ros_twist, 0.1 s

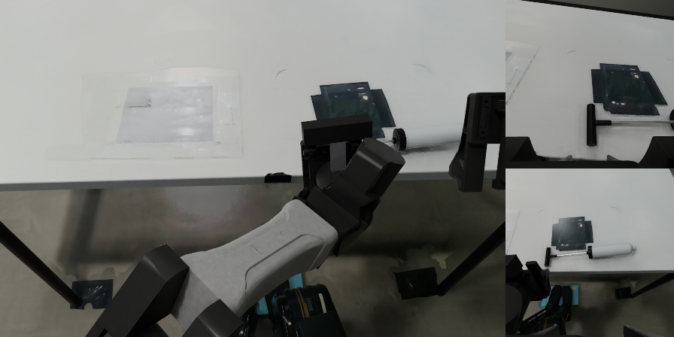R 345 -246 221, 73 2 -69, 1 -100 -1, 73. L 475 -98 31, 90 1 -43, 6 -99 10, 40. Camera 65 33 639, 57 -1 -82, -1 -100 0

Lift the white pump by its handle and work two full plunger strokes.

right_twist: {linear: {x: 0.000, y: 0.000, z: 0.000}, angular: {x: 0.00, y: 0.00, z: 0.00}}
right_gripper: {position: 0.073}
left_twist: {linear: {x: 0.071, y: -0.008, z: -0.019}, angular: {x: -0.02, y: 0.00, z: 0.02}}
left_gripper: {position: 0.039}
